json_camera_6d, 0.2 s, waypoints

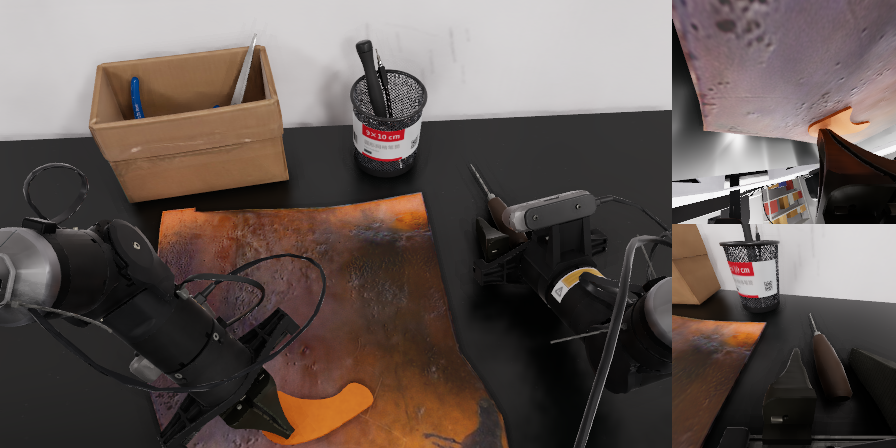R 198 -1 712, -26 -49 83, 96 -23 16, 57. L -52 179 561, 54 66 52, 67 -71 21, 0. Camera 575, -2 -61 -79
{"right": {"position": [0.198, -0.001, 0.712], "rotation": [-0.118, -0.841, -0.528, 0.959, -0.235, 0.159], "gripper": 0.057}, "left": {"position": [-0.052, 0.179, 0.561], "rotation": [-0.511, -0.235, 0.827, 0.671, -0.711, 0.212], "gripper": 0.000}}

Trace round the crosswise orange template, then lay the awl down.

{"right": {"position": [0.196, -0.002, 0.710], "rotation": [-0.120, -0.845, -0.520, 0.958, -0.235, 0.162], "gripper": 0.014}, "left": {"position": [-0.060, 0.191, 0.571], "rotation": [-0.534, -0.239, 0.811, 0.674, -0.700, 0.237], "gripper": 0.000}}
